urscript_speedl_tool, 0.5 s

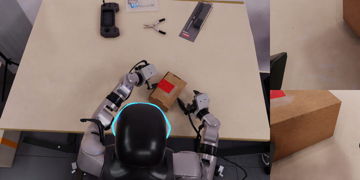R 229 859 368, -42 31 85, 90 2 43, 82. L 83 857 467, 66 59 46, 41 22 -88, 81. Camera 896, 0 91 42, 100 0 0

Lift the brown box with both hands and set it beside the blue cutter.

speedl(in_tool([-0.003, 0.001, 0.000, 0.00, 0.00, 0.00]), a=5) # right
rq_move(0) # right
speedl(in_tool([-0.004, 0.001, 0.003, 0.00, 0.00, 0.01]), a=5) # left
rq_move(0) # left
